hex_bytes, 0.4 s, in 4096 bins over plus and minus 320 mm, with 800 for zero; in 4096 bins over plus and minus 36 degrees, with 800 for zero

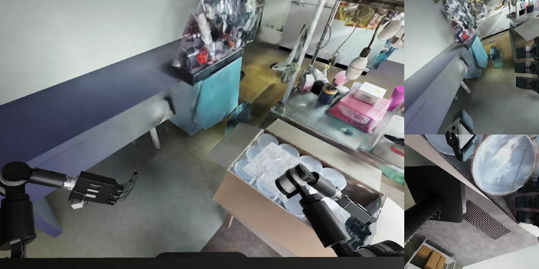R 487 796 279, -56 76 -33, -65 -16 74, 114, tips -110 -42 144, -163 -175 130, -135 -194 130, -108 -213 122. L -410 731 436, -30 34 89, 95 2 31, 114, tips -111 41 144, -161 175 129, -136 196 130, -109 215 121. Base. Camera 878, 0 72 69, 100 0 0

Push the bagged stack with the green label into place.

7FE81480180080080000C800800800800800800800800800800800800800800800800800800000800800800800800800800800800800800800800800800
